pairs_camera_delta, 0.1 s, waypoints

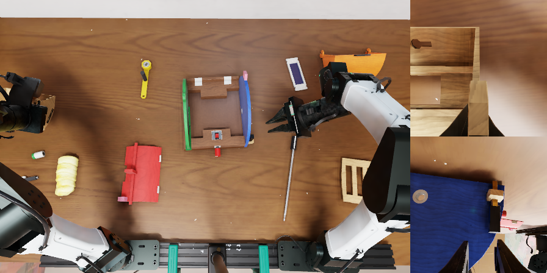R 179 -27 741, -74 25 63, 14 97 -21, 20. L -444 -56 745, 0 -12 99, 99 17 2, 3. Camera 786, 0 -32 -95

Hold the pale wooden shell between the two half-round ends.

R: position x=+22 y=-24 z=+21 rotation rx=+8.9 ry=+2.8 rz=-10.4 grip=+40 | L: position x=-20 y=-29 z=+17 rotation rx=+1.1 ry=-7.1 rz=-12.8 grip=-3
